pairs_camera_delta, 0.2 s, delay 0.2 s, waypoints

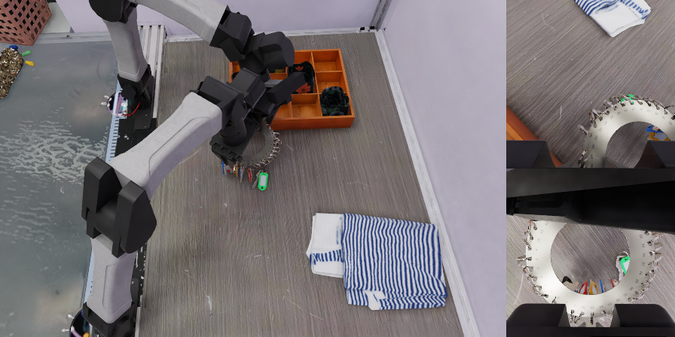R -56 -12 816, 10 29 95, 85 48 -23, 11. L 26 -113 877, 34 78 52, -70 58 -42, 27. Camera 832, 0 -45 -89

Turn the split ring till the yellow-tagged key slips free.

R: position x=-2 y=+4 z=-3 rotation rx=-0.9 ry=+0.6 rz=+0.3 grip=+1 | L: position x=+0 y=+5 z=+4 rotation rx=+0.4 ry=+0.4 rz=+1.5 grip=-27
